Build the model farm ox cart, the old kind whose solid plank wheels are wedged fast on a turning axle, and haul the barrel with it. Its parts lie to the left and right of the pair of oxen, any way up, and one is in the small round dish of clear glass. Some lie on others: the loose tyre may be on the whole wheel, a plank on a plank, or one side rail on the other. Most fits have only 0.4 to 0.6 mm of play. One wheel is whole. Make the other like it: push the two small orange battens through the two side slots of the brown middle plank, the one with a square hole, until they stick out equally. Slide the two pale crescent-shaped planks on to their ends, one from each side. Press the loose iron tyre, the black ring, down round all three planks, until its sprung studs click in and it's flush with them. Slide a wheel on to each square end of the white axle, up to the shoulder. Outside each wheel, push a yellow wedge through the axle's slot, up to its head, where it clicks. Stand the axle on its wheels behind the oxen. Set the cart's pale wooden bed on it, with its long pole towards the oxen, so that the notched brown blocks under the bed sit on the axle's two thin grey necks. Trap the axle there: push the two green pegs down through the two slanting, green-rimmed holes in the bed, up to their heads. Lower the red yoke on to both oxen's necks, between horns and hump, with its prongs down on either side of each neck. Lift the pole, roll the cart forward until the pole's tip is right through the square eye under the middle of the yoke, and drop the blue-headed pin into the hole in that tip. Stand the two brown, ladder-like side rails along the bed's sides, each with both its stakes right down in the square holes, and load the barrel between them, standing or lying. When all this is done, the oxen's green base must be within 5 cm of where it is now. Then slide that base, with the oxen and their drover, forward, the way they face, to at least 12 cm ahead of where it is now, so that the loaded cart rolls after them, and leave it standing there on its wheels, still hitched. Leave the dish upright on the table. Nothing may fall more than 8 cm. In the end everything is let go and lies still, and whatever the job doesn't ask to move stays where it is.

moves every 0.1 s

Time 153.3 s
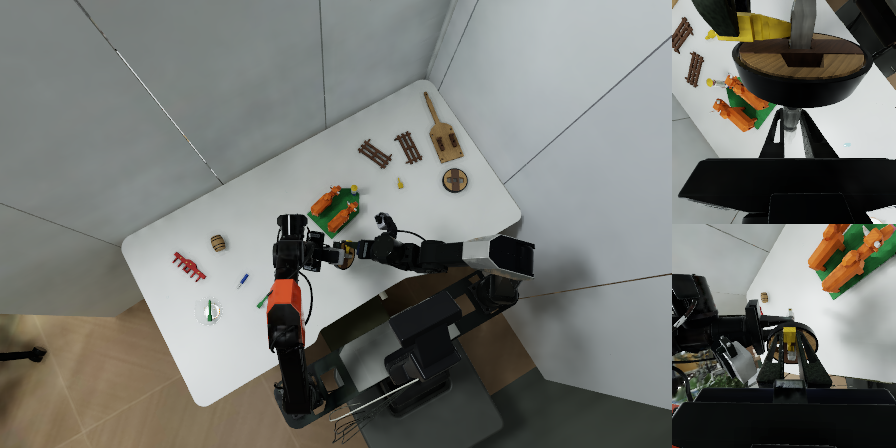C577 R513815306427561531566574512014 L498832303552584515488525404020

R501499504
R501498506501500500490
R501498506
R501498507
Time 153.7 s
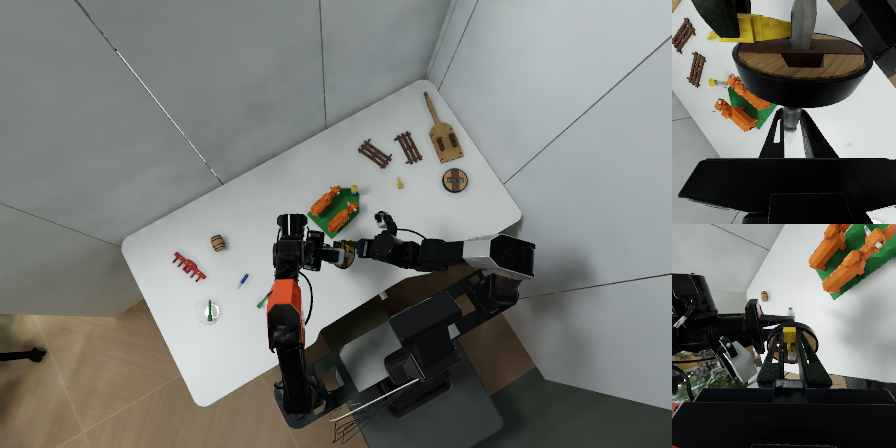C577 R513814306426561530566574513014 L498831303553584516488526404020

R502497510
R502497510
R502498509 L500501498
R501498507 L500501498
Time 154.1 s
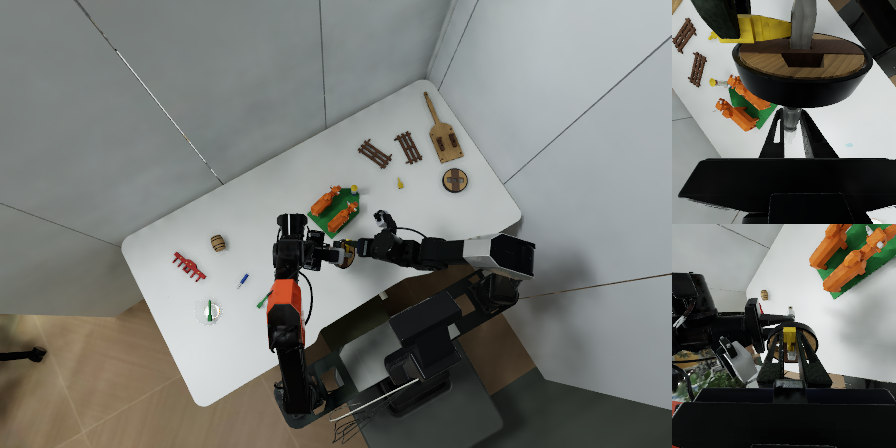C577 R513814307426561529566574513014 L498831304553583516488526404020

R501498507 L500501498
R502498507
R502498507501503501490
R501498507
R501499505
R500499503
hold
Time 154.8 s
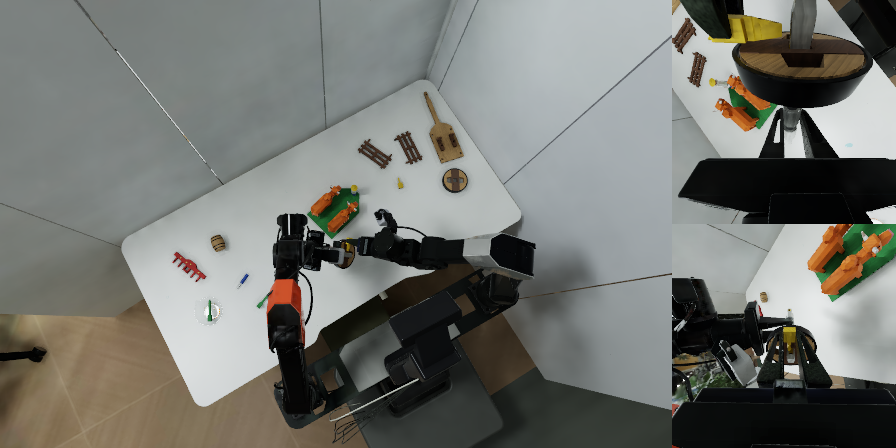C577 R513814308427561530567573513014 L498831304553583516488526404020

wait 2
R500502498500499499490
R500503495499499498490
R500503495
R500502496
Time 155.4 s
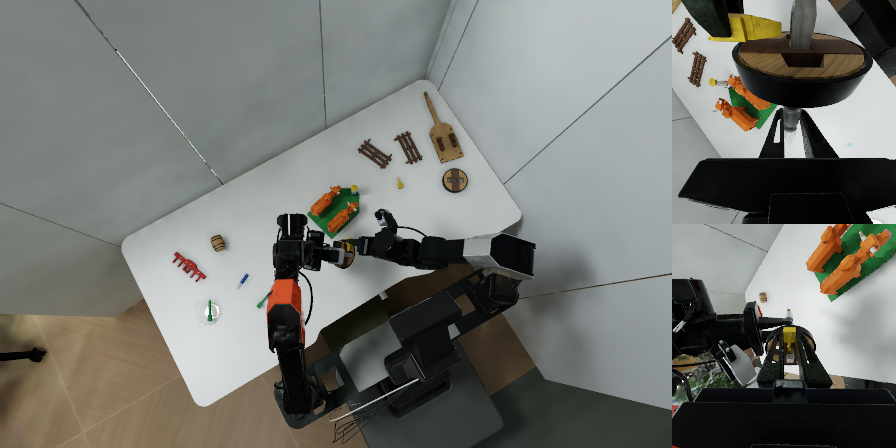C577 R513815308427562530567573512014 L498831304553584516488526404020

R500502496
R500502495
R499502494
R499503492
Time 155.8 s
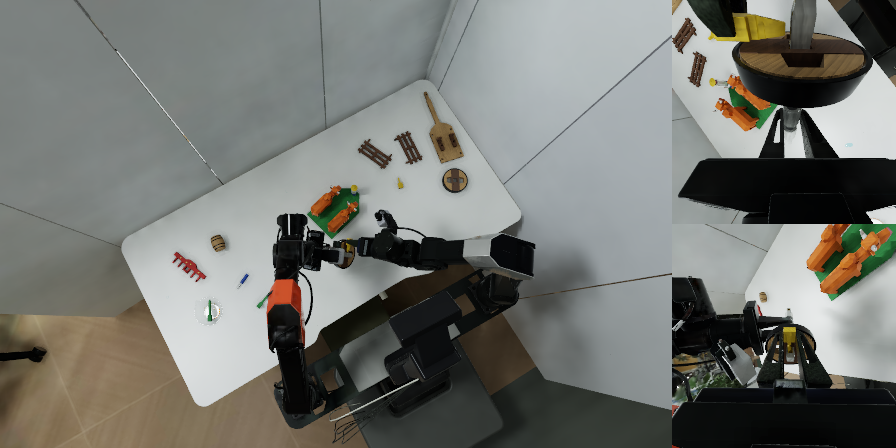C577 R513815307427562530567573512014 L498831304553584516488526404020

R499504490
R499503491
R499503491
R499503490
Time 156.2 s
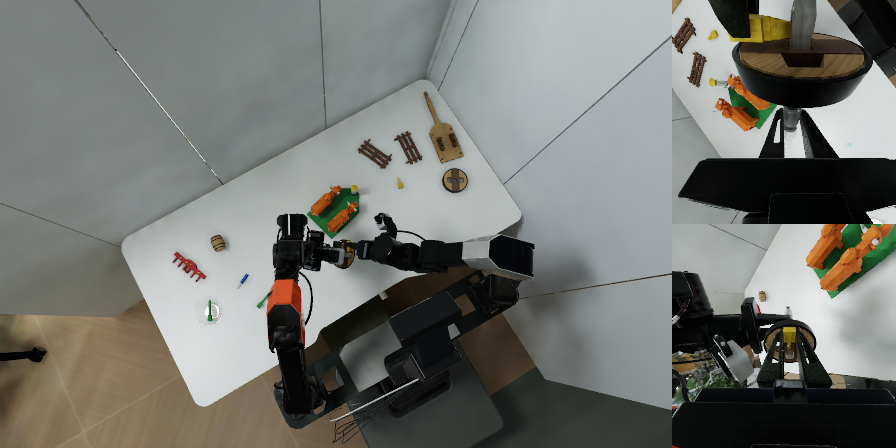C577 R513815305428562531567573512014 L498831303553584516488526404020

R498503490
R498503489
R498503489
R499502490
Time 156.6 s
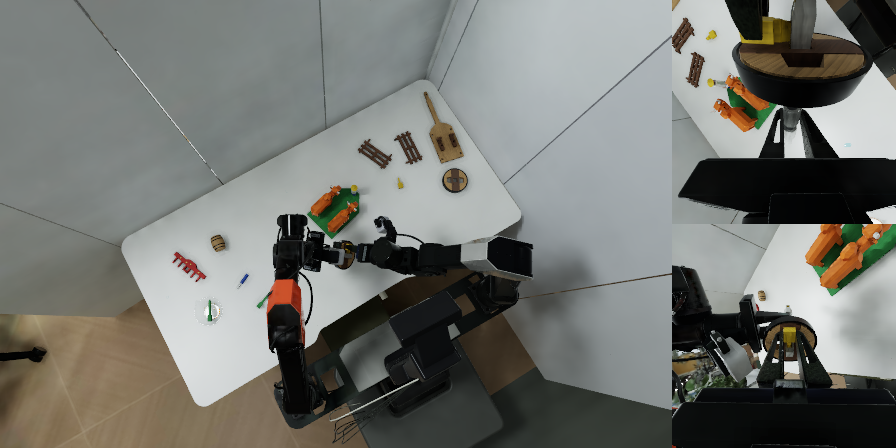C577 R513816304428562532568573512014 L498831303553584515488525404020

R499501491
R499501494
R499501494
R499501494
R499501494
R499501495
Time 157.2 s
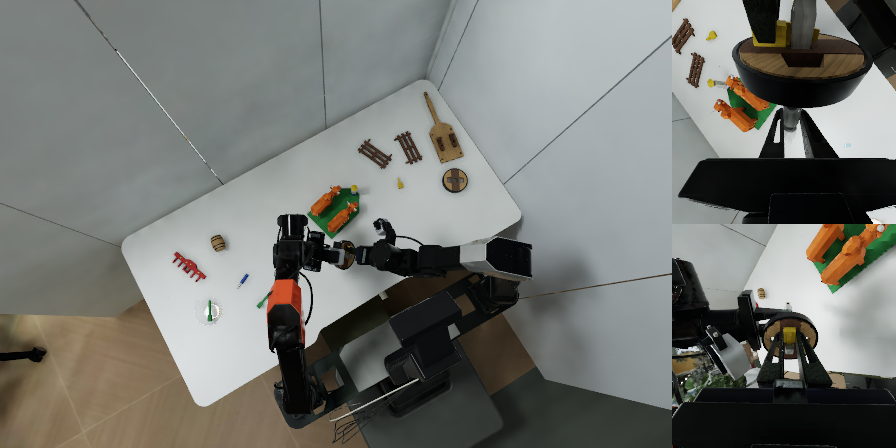C577 R512817302428562530568573512014 L499831303553584516488525404020

R500500497
hold
hold
R500501499500500499514
R500501499500500499510
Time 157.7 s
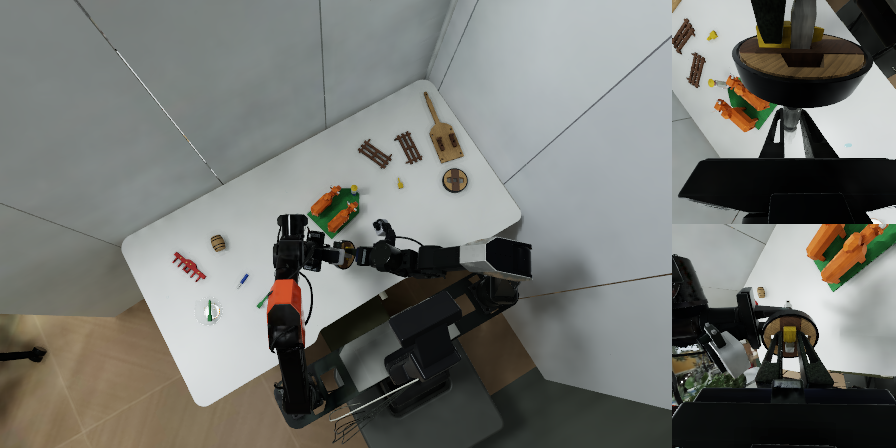C577 R512817302428562530568573512016 L499831303553584516488526404020

R510491496500500500507
R521482496
R528487505503500496500
R531499517505500492500
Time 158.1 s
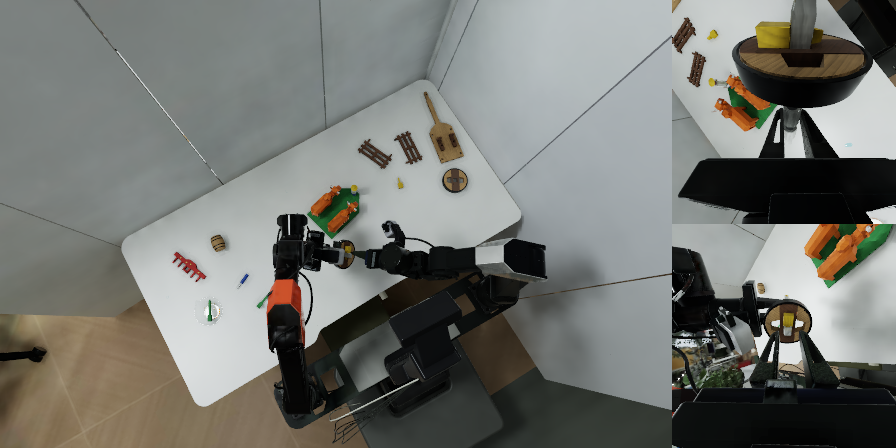C577 R518813299428563529568572514023 L498831303552584516488526404020

R530508522504501491500
R530514526503502490500
R529515527503502489500
R530515528503503489500
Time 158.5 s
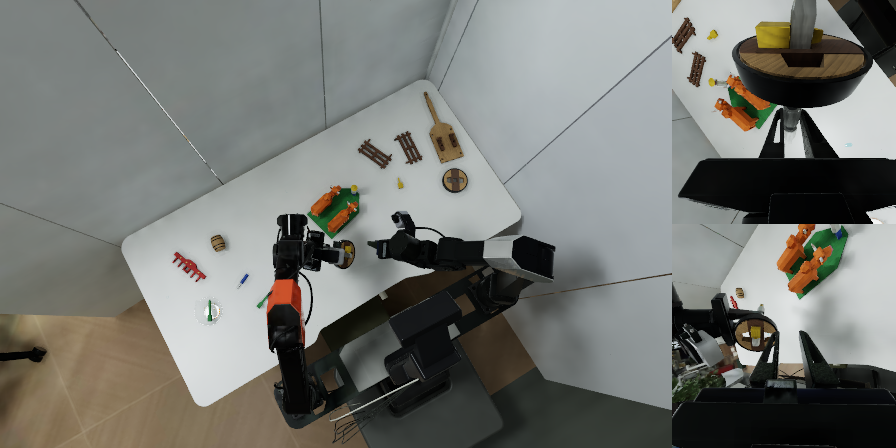C577 R530818308439572532579559519023 L498831303552584516488526404020

R521510520502502492500
R521511520502502492500
R525513523502502491500
R530516526501503489500
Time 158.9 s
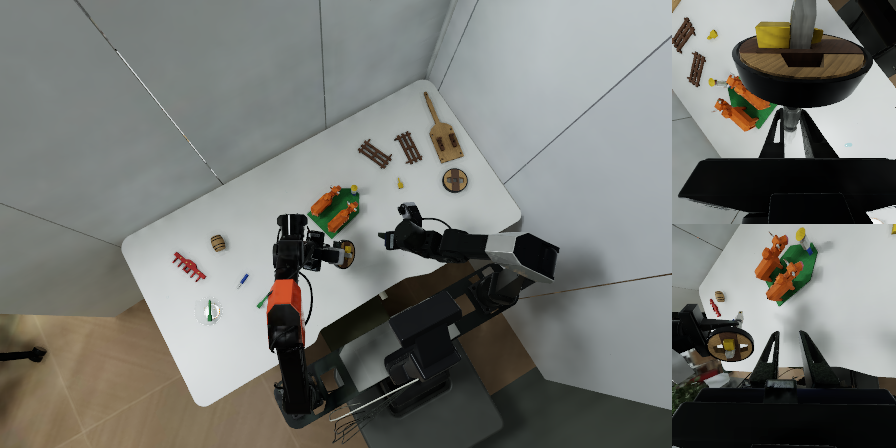C577 R539823315448578534585548520023 L498831303552584516488526404020

R522511519501503492500
R522511520500504492505
R526514523500503490505
R530516527500504489500
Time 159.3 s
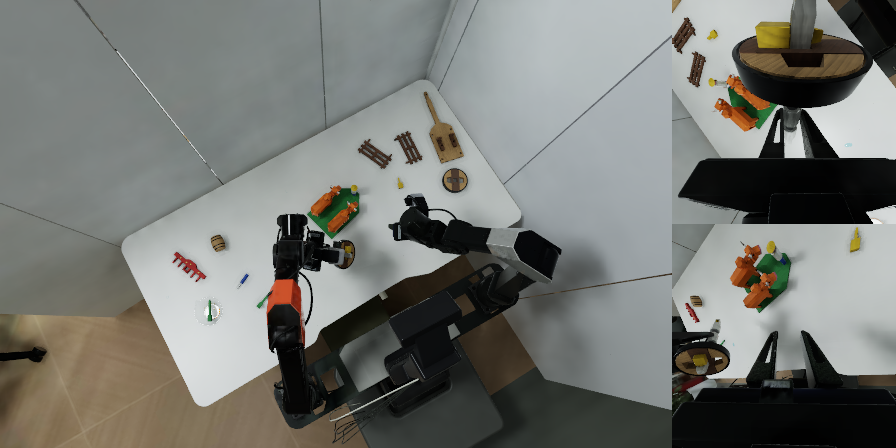C577 R547827323458583536591538518028 L498831303552584516488526404020

R522511519499504493500
R522513519498504493500
R526514523498503491500
R531516527498504489500
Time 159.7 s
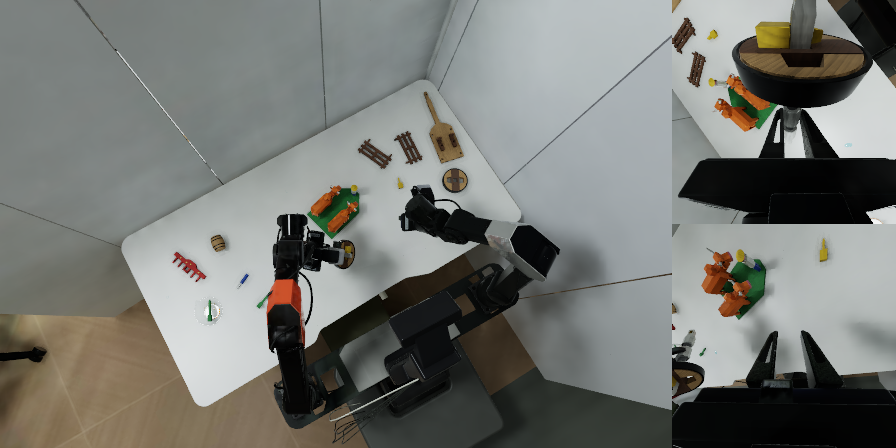C577 R556833330468588534595528516028 L498831303553584516488526404020

R522511519498504493500
R520510519498504494500
R525512522497504493500
R530515526496505491500
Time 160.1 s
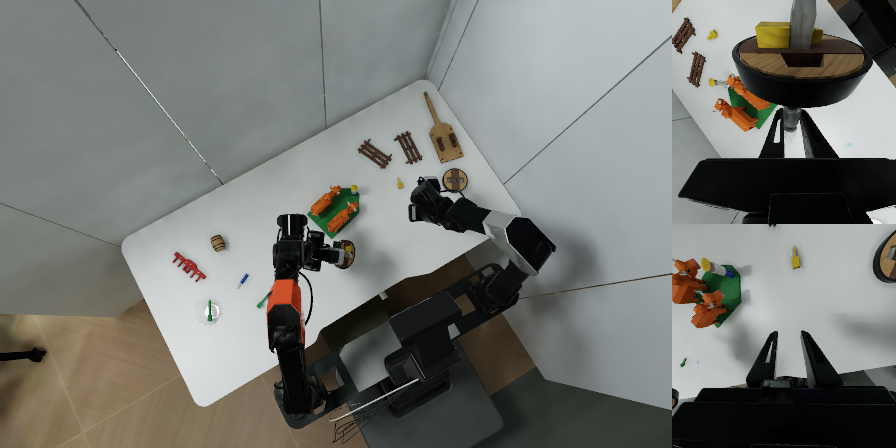C577 R563837335476592532597521512028 L498831303553584516488526404020

R522511519497504494500
R521511519497504495505
R525513522496504494505
R530515526495505493500
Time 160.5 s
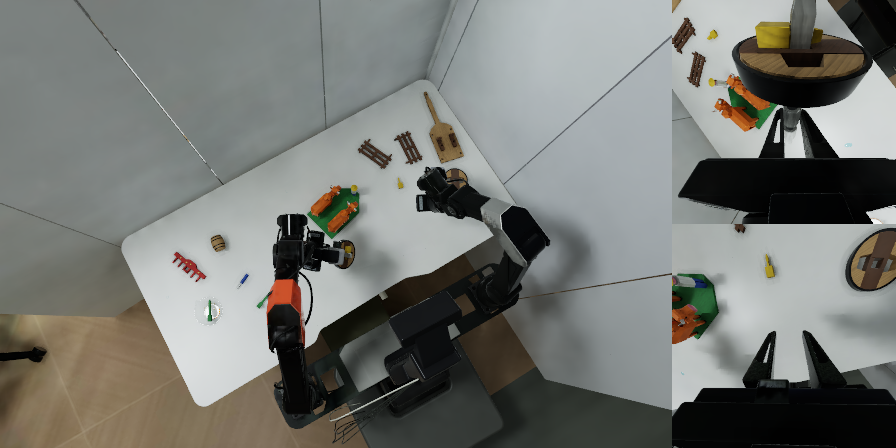C577 R573842344486595527599512508032 L498831303553584516488526404020

R522511519496504494500
R522510519495504495500
R526512522494503495500
R531515526494505495500
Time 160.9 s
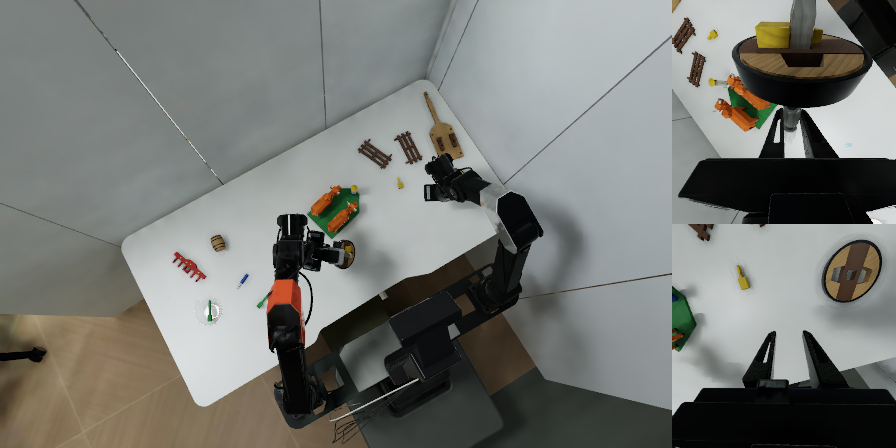C577 R582847351493598520600506505032 L498831303553584516488526404020

R523512518496504496500
R523511518495504497500
R526513521494503497500
R530513525494504497500
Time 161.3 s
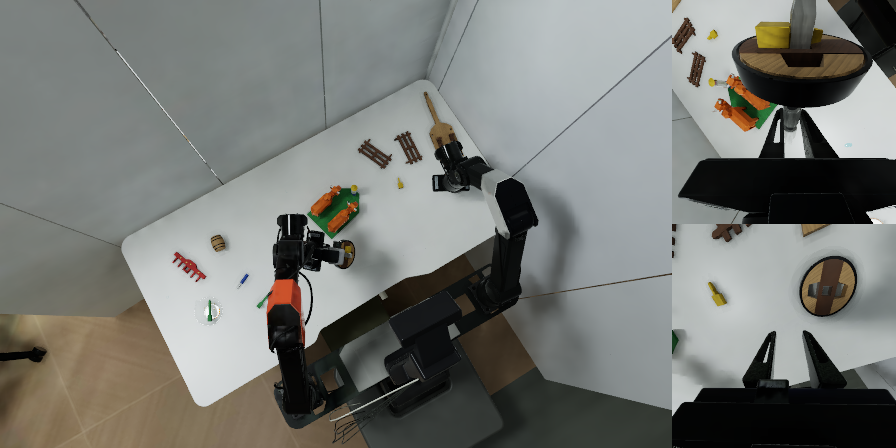C577 R590852358497599513600503502032 L498831303553584516488526404020

R523512517495503497500
R520509515496503498500
R518508514496502499500
R517507515497502499500
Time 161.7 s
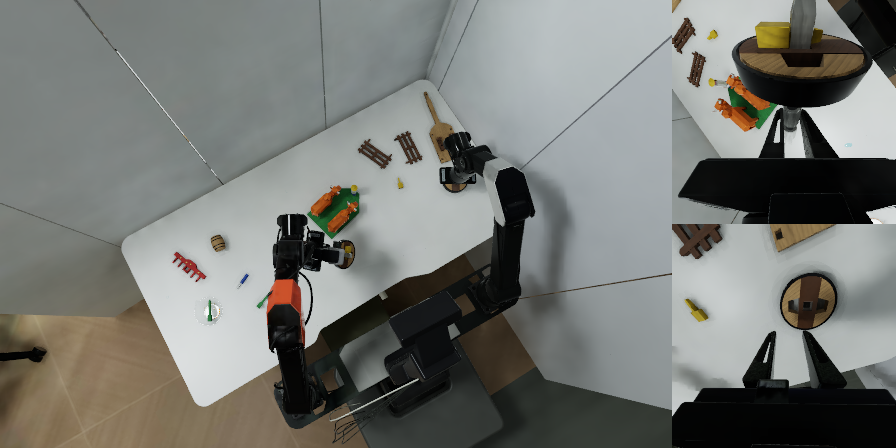C577 R597856363499600506600501500032 L498831303553584516488526404020

R515506512497501499500
R513505509497501499500
R511504508
R510503507499502499500
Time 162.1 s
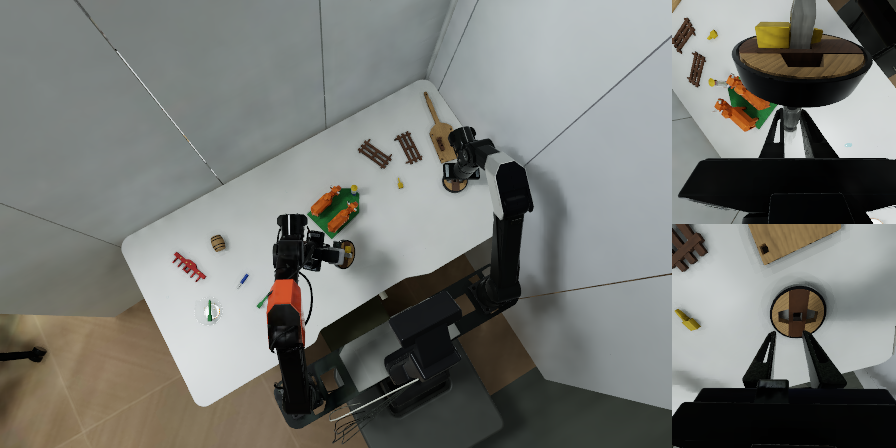C577 R600857366499600503600501500032 L498831303553584516488526404020

R509503506498501499500
R509503506
R509503506498501500500
R508502504
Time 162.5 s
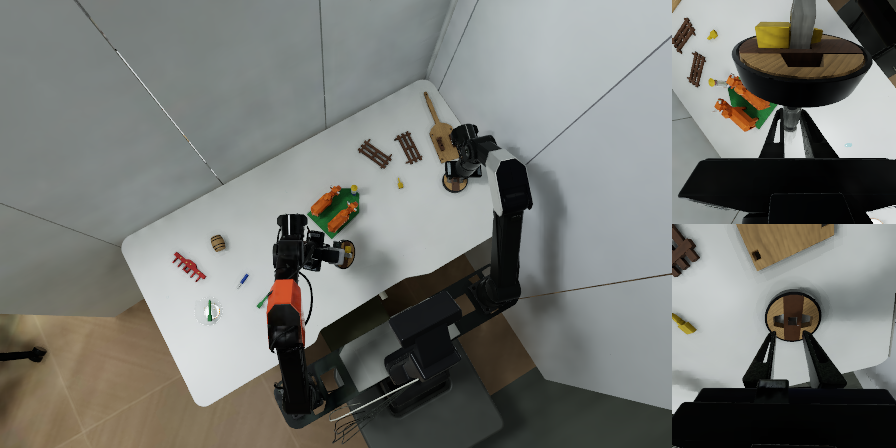C577 R601858367499600501600501500032 L498831303553584516488526404020

R507501504
R505500502
R504500501
R504500501
R504500501
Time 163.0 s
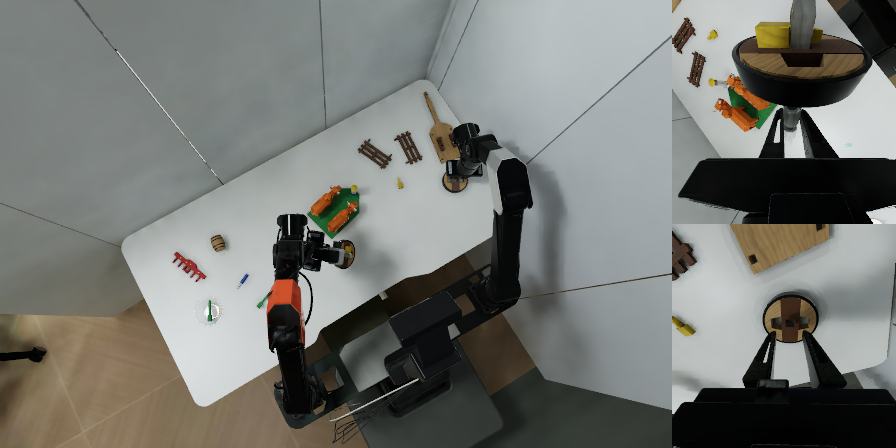C577 R602859368499600500600501499032 L498831303553584516488526404020

R503500501
hold
hold
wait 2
R500507500
